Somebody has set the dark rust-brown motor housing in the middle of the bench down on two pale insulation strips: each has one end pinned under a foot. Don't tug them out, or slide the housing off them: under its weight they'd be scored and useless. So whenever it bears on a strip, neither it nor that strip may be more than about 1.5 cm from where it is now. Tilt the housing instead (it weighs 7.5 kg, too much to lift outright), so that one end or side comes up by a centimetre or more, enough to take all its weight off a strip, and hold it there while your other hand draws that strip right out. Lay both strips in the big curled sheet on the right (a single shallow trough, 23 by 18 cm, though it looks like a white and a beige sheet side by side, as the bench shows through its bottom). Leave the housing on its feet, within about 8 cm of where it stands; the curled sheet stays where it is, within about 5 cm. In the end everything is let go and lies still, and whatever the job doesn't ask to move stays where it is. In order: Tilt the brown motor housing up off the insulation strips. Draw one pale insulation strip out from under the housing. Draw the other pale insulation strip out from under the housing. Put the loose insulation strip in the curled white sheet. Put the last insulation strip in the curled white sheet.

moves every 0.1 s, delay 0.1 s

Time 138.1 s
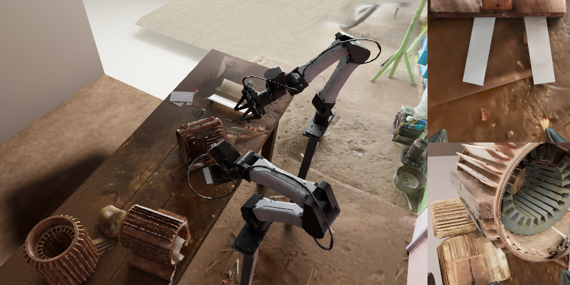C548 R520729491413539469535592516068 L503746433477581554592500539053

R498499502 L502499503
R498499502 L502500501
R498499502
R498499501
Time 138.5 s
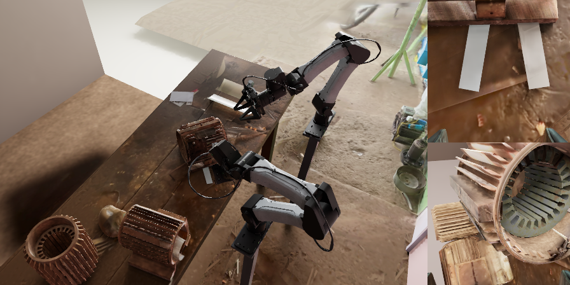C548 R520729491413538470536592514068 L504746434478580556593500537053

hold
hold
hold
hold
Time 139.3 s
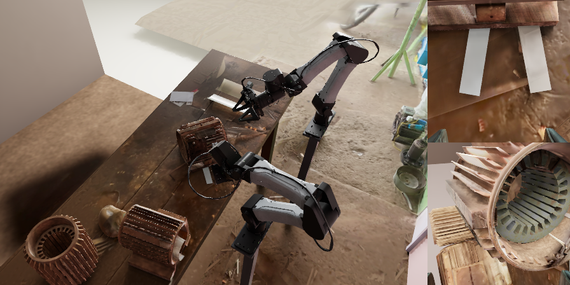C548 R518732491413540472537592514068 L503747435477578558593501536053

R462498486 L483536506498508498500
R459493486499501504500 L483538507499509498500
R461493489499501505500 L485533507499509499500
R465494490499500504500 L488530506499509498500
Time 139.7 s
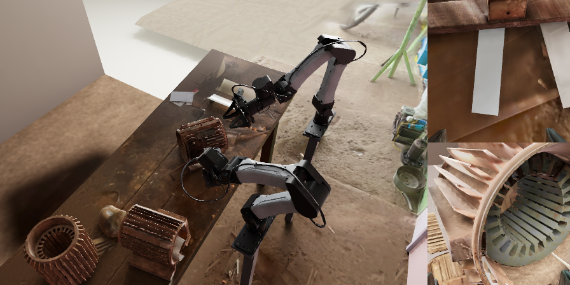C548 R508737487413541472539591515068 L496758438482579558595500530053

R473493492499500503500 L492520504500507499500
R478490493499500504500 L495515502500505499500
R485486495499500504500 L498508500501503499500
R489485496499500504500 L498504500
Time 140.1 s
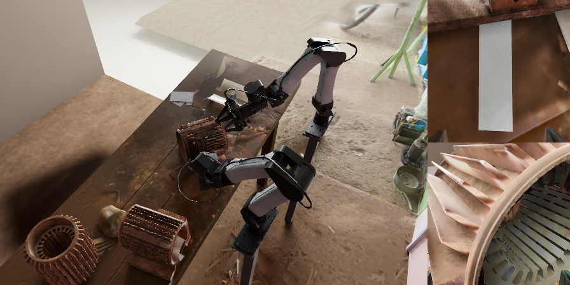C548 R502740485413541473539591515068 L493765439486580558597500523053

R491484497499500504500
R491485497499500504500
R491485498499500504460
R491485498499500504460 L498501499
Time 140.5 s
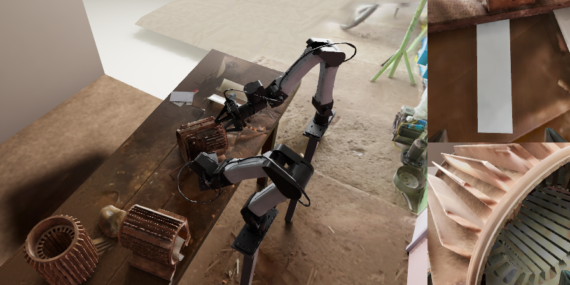C548 R501740485413541473538591515057 L493766439487580559598499522053

R493488498499500503460
R498497499500500500472
R498497500499500500478
R498497500499500500479
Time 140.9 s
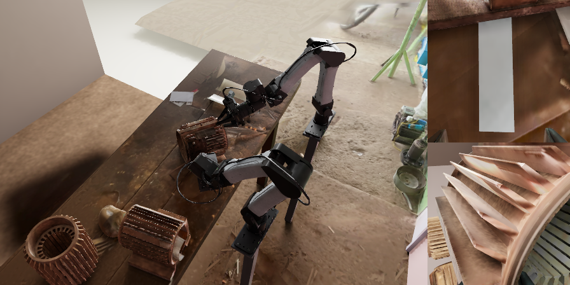C548 R499737484412538473535592516023 L493766439488580559597498522053

R498497499498500500479
R498497499
R498497500
R498497500
R498497499
R498497499
R498497500
R498497500
R498497499
R495479498497500504490 L499501502
R492460497496500509490 L499502504
R489439496495500513490 L499507508
R486419494494500517490 L499511512
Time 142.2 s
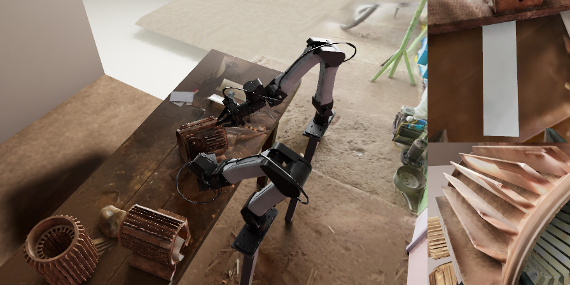C548 R499737484412539473535592516022 L492766440487579560597500522053

R484398493493499519490 L501515512
R481377493492499522490 L502517510497497498500
R479384491492499519490 L502517506496497498500
R477391489491499517490 L503517502496496497500
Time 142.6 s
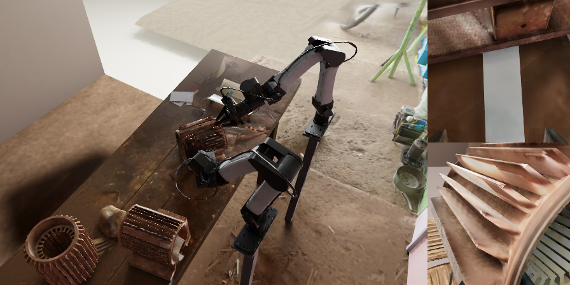C548 R498736483415546476541588522023 L490769445487577562598501520053

R475400488491499515490 L503516498496496497500
R474410487492499512490 L503513498497497498500
R475417488492499511490 L504510497497497498500
R475424488492499510490 L504508496497497499500
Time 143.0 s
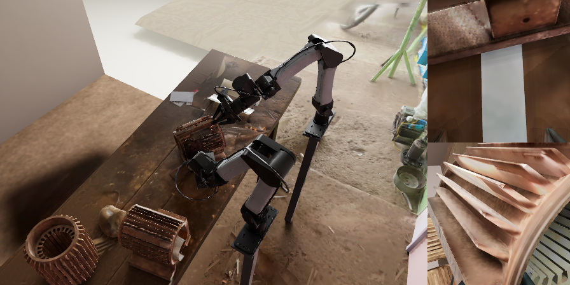C548 R495733482420555477550583526023 L490772447487578561598500521053

R478427489491499512490 L504506496497498499500
R480430491491500513490 L503506496497498499500
R482432492490500515490 L503505496497498499500
R483433492490500515490 L503505496497498499500
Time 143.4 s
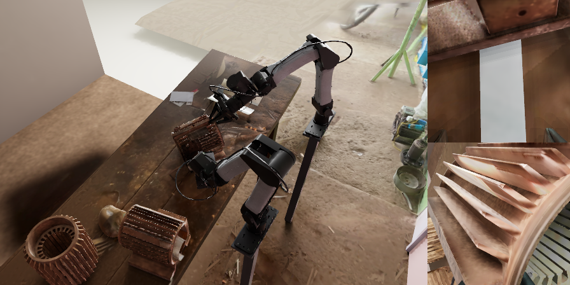C548 R492731481423560479554580528023 L490772447487578561598500521053

R484434492490500516490 L503505496497498499500
R484434492490500516490 L503505496498498499500
R485434492490500516490 L503505496498498498500
R485434492490499516490 L503505496498498498500
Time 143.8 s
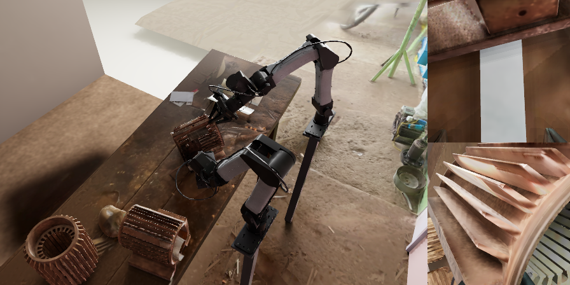C548 R492731481423560479554579528023 L490772447486578561598500522053

R485434492490499516490 L503505496498499499500
R485434492490499516490 L503505496498499499500
R485434492490500516490 L503505496498499499460
R485434493490500516490 L503505496497499499460
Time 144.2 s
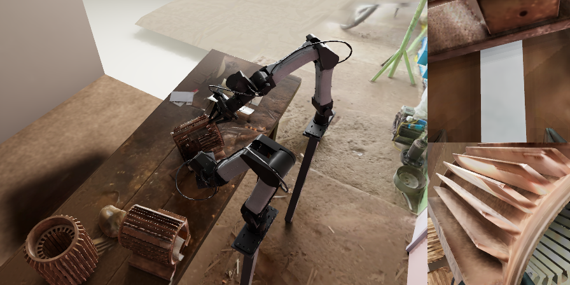C548 R492731481423560479554579528023 L490772447486578561597500522042

R485434492490500516490 L504505496498499498481
R485434492490499516490 L504505497498499498490
R485434492490499516490 L504505497498499498490
R485434492490499516490 L504505497498499498490
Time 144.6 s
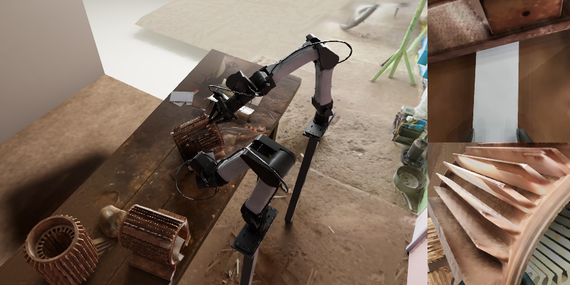C548 R492731481423560479554579528023 L490772447485578561597501523023

R485434492490500516490 L505503492
R485434493490500516490 L506500488
R485434493490500516490 L508499477
R485434492490499516490 L508498469
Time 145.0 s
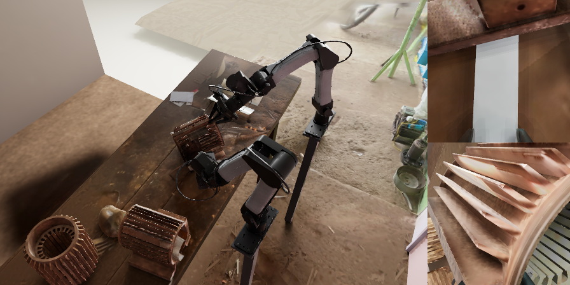C548 R492731481423560479554579528023 L491772445486579559597499524023

R485434492490499516490 L508499467
R485434492490499516490 L508499469501504502490
R485434492490500516490 L507499478501505503490
R485434493490500516490 L506498485501505503490
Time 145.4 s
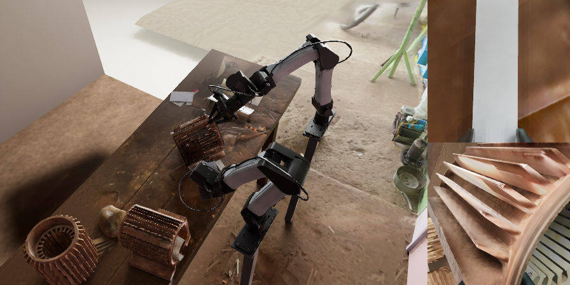C548 R492731481423560479554579528023 L493772434486580558596497527023

R485434493490500516490 L504498493501505502490
R485434492490499516490 L503498497501504502490
R485434492490499516490 L502498500502503502525
R485434492490499516490 L502498500502502501525
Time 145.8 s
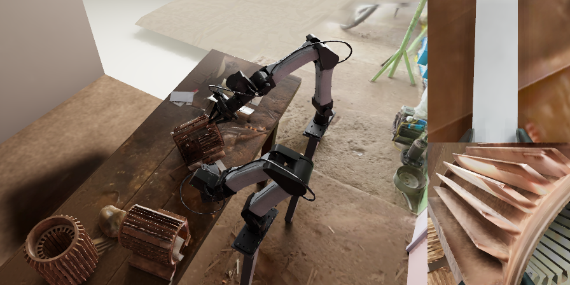C548 R492731481423560479554579528023 L494772431486580558597499525026

R485434492490500516490 L501498500501502501516
R485434493490500516490
R485434493490500516490
R485434492490499516490
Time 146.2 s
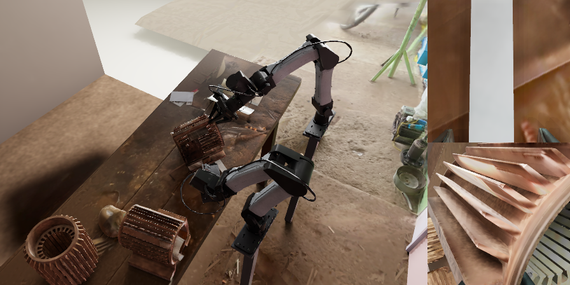C548 R492731481423560479554579528023 L495772431487580558597499523046

R485434492490499516490 L499491502
R485434492489499516490 L499484503
R485434492490500516490 L501474510502498501500
R485434493490500516490 L500465519503496504500
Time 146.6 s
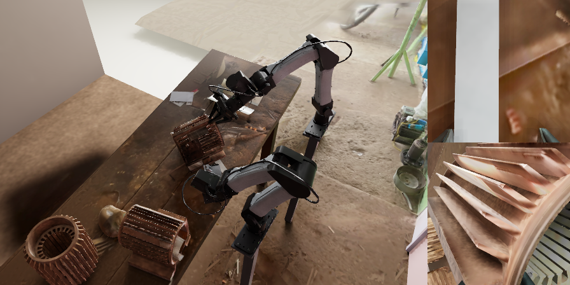C548 R492731481423560479554579528023 L498772430490581557597496523046

R485434493490500516490 L509469530503489505500
R485434492490499516490 L520480535502482503500
R485434492490499516490 L525492532501476499505
R485434492490500516490 L525502524499470496505
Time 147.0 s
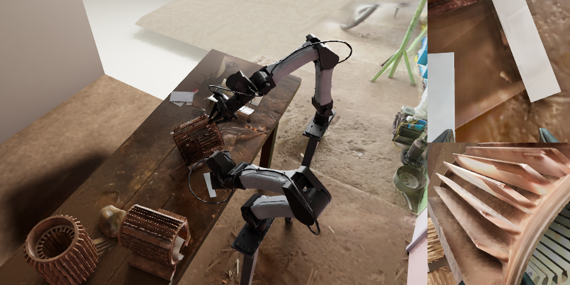C548 R492731481423560479554579528023 L506763441486578561598503520047

R485434492490500516490 L512504514498470496500
R485434492490500516490 L501501509500472499500
R485434492489499516490 L491498504501477501500
R485434492489499516490 L490495504502484502500
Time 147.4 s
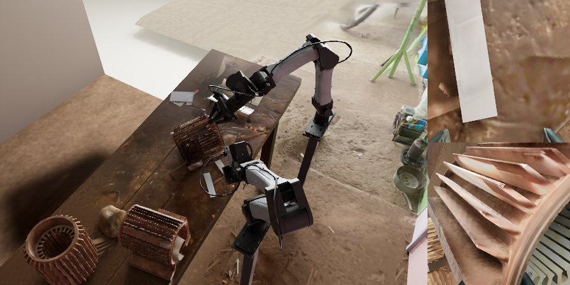C548 R492731481423560479554579528023 L515766446480581554594500535050

R485434492490500516490 L490494504503489502500
R485434492490500516490 L492493505503493502500
R485434493490500516490 L494493505503495502500
R485434492490499516490 L495494505502496501500
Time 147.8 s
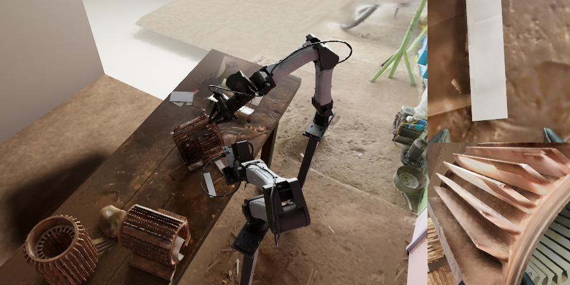C548 R492731481423560479554579528023 L513766446474581552590500544050

R485434492489499516490 L497494505502497501500
R485434492490500516490 L498494505
R485434492490500516490 L498494505
R485434493490500516490 L498494505
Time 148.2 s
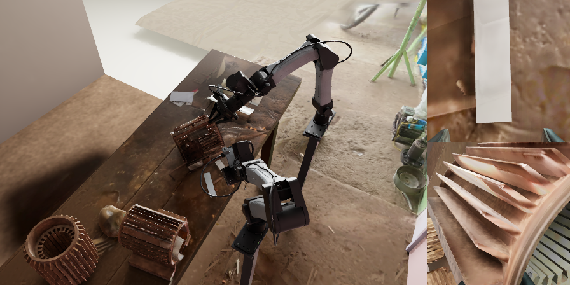C548 R492731481423560479554579528023 L513766446472581552589501546050

R485434492490499516490 L499495503
R485434492490499516490 L500497502
R485434492490500516490
R485434492490500516490
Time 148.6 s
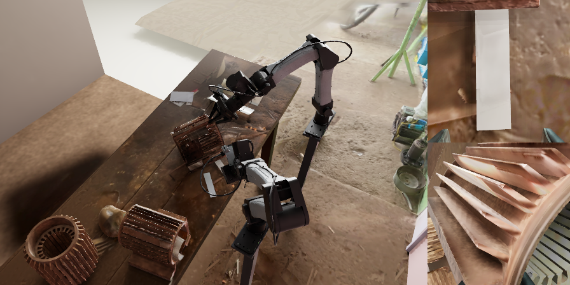C548 R492731481423560479554579528023 L512764447472580553588500547050

R485434492490500516490
R485434492489499516490 L499503503
R485434492490499516490 L497507505
R485434492490500516490 L494514509
R485434493490500516490 L492520509
R485434493490500516490 L494525505497500499500
